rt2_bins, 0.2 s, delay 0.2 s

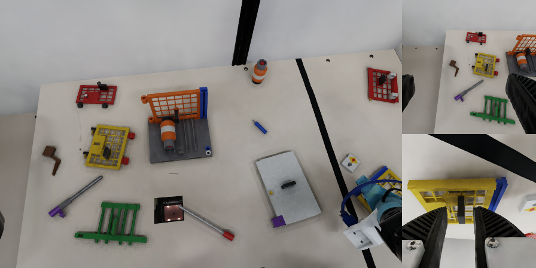R 192 -459 36, 30 -49 -82, 87 49 2, 28. L 207 282 340, 79 -4 -61, -2 -100 4, 97. Camera 119 -21 686, 41 -5 -91, -13 -99 0

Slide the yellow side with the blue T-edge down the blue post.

0 128 127 127 128 128 128 186 128 128 128 128 128 128 1
